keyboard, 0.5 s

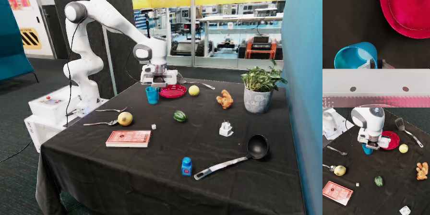R -46 439 1071, -10 100 -1, 99 10 8, 4. Camera 527, -3 46 89, 100 7 0

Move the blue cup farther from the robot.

> a1 f3 x4
